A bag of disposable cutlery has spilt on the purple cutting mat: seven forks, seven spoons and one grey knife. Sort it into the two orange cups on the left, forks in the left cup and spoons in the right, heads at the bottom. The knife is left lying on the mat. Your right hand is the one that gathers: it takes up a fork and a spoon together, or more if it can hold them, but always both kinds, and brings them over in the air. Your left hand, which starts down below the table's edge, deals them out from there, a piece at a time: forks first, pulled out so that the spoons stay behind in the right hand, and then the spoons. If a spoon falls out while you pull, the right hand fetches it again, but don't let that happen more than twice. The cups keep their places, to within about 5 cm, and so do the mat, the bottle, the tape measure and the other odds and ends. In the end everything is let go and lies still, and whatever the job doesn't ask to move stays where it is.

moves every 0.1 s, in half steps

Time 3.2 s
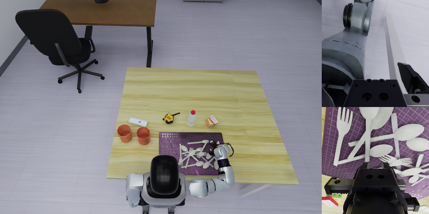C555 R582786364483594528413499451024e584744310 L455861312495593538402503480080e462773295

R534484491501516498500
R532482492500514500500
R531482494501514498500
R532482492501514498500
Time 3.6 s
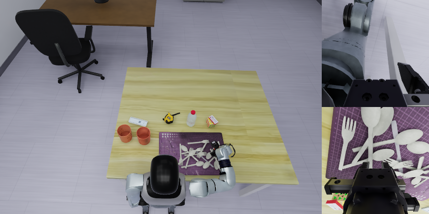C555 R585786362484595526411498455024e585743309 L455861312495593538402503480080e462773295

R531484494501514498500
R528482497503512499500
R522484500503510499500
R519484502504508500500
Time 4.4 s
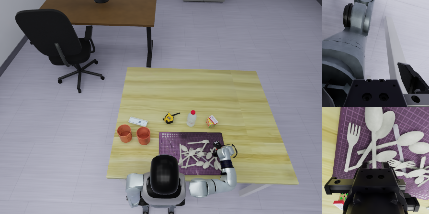C555 R588785361486595527409498459024e586742309 L455861312495593538402503480080e462773295

R508494501
R504496502
hold
hold
R499514502
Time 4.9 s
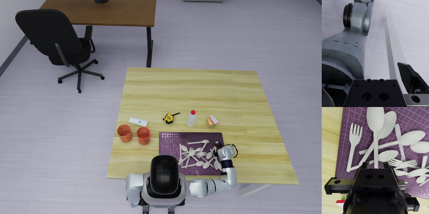C555 R588784361486595527408498460024e586742309 L455861312495593538402503480080e462773295

R498526504
R498532506
R500530504
R502526501
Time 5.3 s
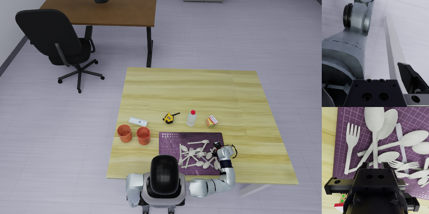C555 R588788362485595528408497460024e585744309 L455861312495593538402503480080e462773295

R503526499500498496500
R501524498
R500524500
R499522502
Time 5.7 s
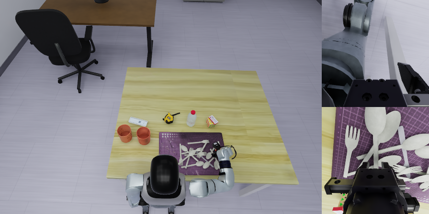C555 R588791362486595529409498459024e584745309 L455861312495593538402503480080e462773295

R500518500
R499512497
R499508497
R499508497
R499508497
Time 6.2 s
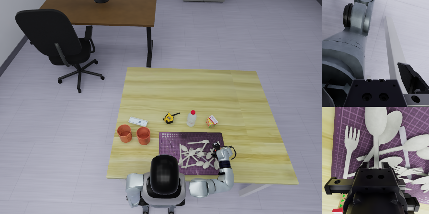C555 R588792362486595529409499460024e584746309 L455861312495593538402503480080e462773295

R499508497
R499506497
R499504497
hold
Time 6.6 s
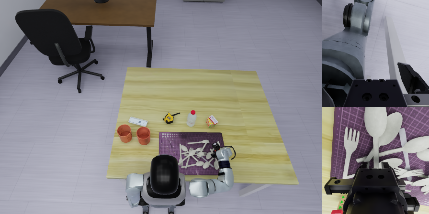C555 R588793362487595528409499459024e584746309 L455861312495593538402503480080e462773295

hold
hold
hold
R500500500500500500475 L500500500500500500476
R500500500500500500475 L500500500500500500476
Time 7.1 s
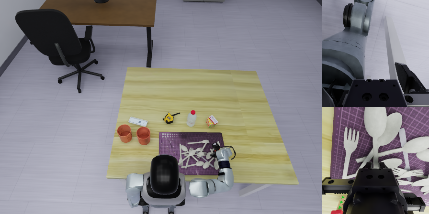C555 R588793362486595528409499459010e584747309 L455861312495593538402503480064e462773295

R500500500500500500488 L500500500500500500487
R500500500500500500492
R500500500500500500492
R500500500500500500492
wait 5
R500484500
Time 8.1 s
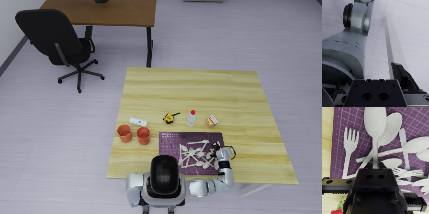C555 R588793362487595528409499459008e584746309 L455861312495593538402503480058e462773295

R500468500
R518466510498514499492
R534474523496528500492
R549490527493538501492
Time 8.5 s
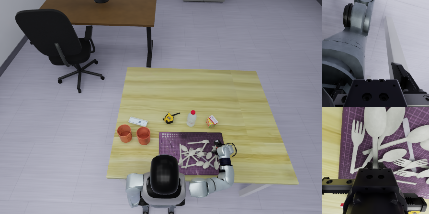C555 R590788365489595529406500465008e584744312 L455861312495593538402503480058e462773295

R554500521489540500492
R538506508491528501492
R533508505491524501492
R531508509494522499492
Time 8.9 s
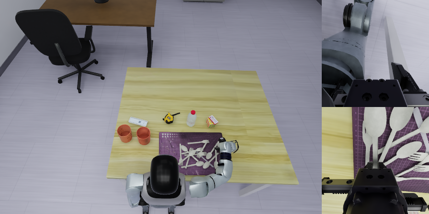C555 R598788368495596526401499485008e581741320 L455861312495593538402503480058e462773295

R530504515496522500492
R527506507494518499492
R519510502496510498492
R510516496
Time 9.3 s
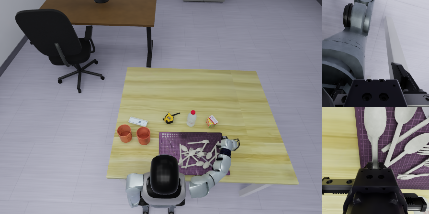C555 R601790370497597524400498494008e578739325 L455861312496593538402503480058e462773295

R505516498
R501514503
R499514502
R499510502
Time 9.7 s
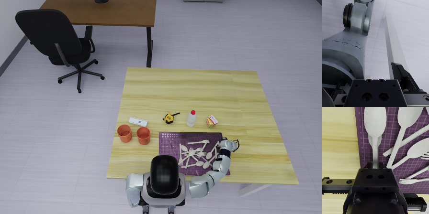C555 R602792369497597524400499494008e578741325 L455861312496593538402503480058e462773295

R499504502
hold
R498498504
hold
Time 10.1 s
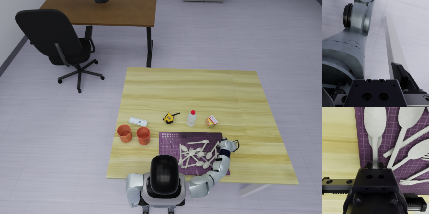C555 R602793369498597524400499494008e578741325 L455861312496593538402503480058e462773295

hold
R498498504
R498498504
hold
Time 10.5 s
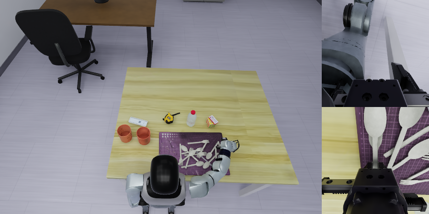C555 R602793369498597524400499494008e578741325 L455861312496593538402503480058e462773295

hold
hold
hold
R499500502500500500519
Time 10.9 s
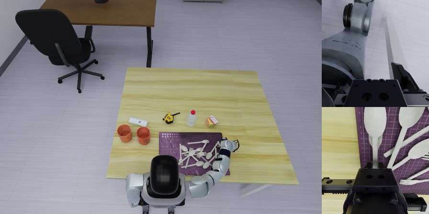C555 R602793369498597524400499494010e578741326 L455861312496593538402503480058e462773295

R500500500500500500519
R500500500500500500514
hold
hold
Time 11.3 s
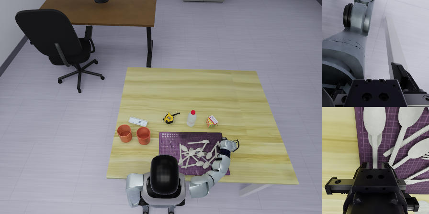C555 R602793370497597524400499494025e578741326 L455861312496593538402503480058e462773295

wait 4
R501506498
R501512498
R500516500
R500520500
R500518500
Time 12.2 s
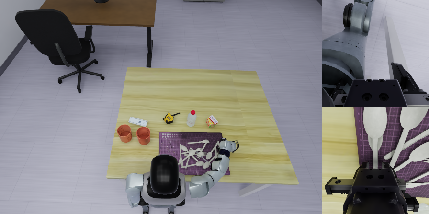C555 R602795369498597524400499494025e577741326 L455861312496593538402503480058e462773295

R500510500
R499506502
R499506502
R499506502
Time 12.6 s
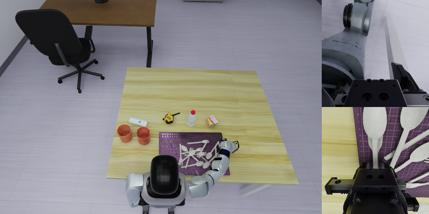C555 R602795369497597524400498494025e577741326 L455861312496593538402503480058e462773295

R499506502
R499506502
R499506502
R499506502
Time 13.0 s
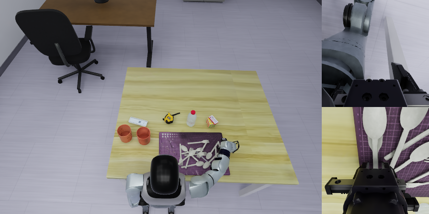C555 R602795369497597524400498495025e577741326 L455861312496593538402503480058e462773295

R499506502
R499506502
R497506501
R499506502
R499506502
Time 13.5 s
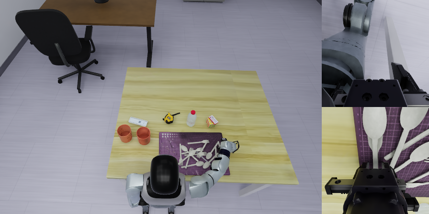C555 R602795369497597524400498495025e577741326 L455861312496593538402503480058e462773295

R499506502
R499506502
R499504502499498497474
R499500502499498497474
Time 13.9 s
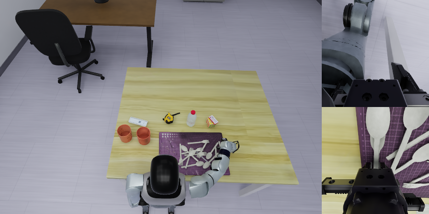C555 R603795370499597524400500495011e577741327 L455861312496593538402503480058e462773295

R493500501499498502487
R491502501499498502491
R496502500499498502491
R496500498499498502491
